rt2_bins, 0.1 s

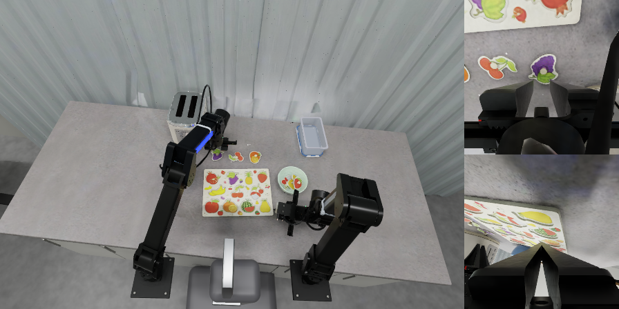R 234 -175 58, 33 68 -65, -94 19 -27, 0. L 508 75 63, 15 -2 -99, 4 100 -2, 24. Camera -104 19 1037, 52 -1 -86, 2 -100 2

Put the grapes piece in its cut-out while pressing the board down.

0 128 129 125 129 128 131 255 129 128 126 127 129 128 188
